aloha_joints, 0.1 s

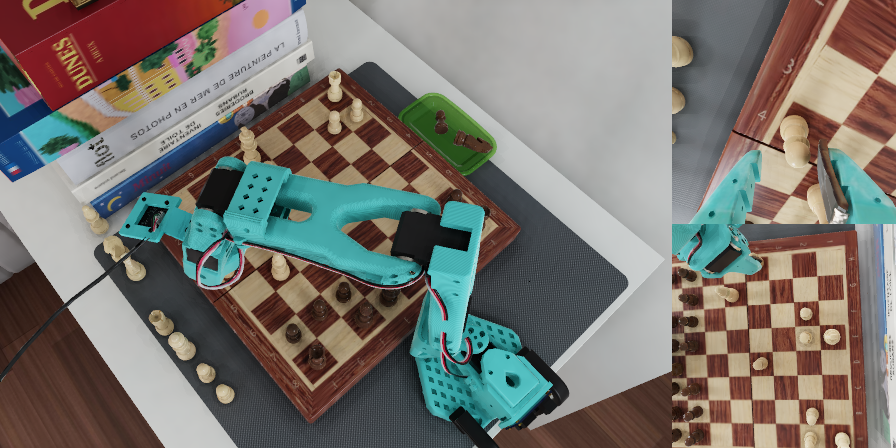R joints -33 10 -1 70 -90, 207 120 60, 19 10 -98, 50 -87 1, 18. Camera -26 180 559, 34 -29 -89, -64 -77 1
[-0.579, 0.176, -0.012, 1.218, -1.579, 0.16]

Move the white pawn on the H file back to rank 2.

[-0.561, 0.215, -0.012, 1.203, -1.564, 0.16]
